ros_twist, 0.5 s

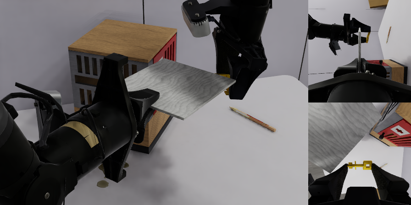R 332 -211 178, 6 12 -99, 98 -18 4, 65. L 260 -54 214, 62 -78 -5, -2 5 -100, 4. Camera -233 103 509, 82 -27 -50, -32 -95 0

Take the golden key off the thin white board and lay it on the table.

right_twist: {linear: {x: 0.022, y: -0.008, z: 0.003}, angular: {x: 0.02, y: 0.00, z: -0.45}}
right_gripper: {position: 0.060}
left_twist: {linear: {x: 0.109, y: 0.041, z: 0.011}, angular: {x: -0.03, y: -0.03, z: 0.20}}
left_gripper: {position: 0.000}
